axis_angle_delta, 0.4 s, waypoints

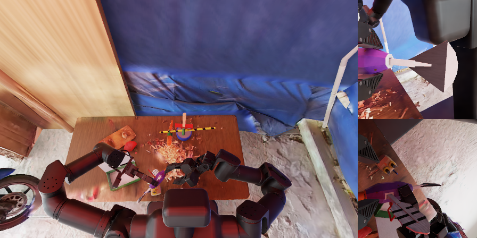R 228 66 238, -19 70 -68, 65 61 45, 65. L 202 148 210, -41 -85 -35, 27 25 -93, 44. Camera 64 8 1268, 45 1 -90, -1 -100 -1

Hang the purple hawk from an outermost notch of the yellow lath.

right position: -0.3 1.0 -1.1; rotation: -0.67 -0.43 0.60 1.2; gripper: 6.6
left position: -1.0 -0.8 -0.9; rotation: -0.02 -0.87 -0.49 4.6; gripper: 0.0
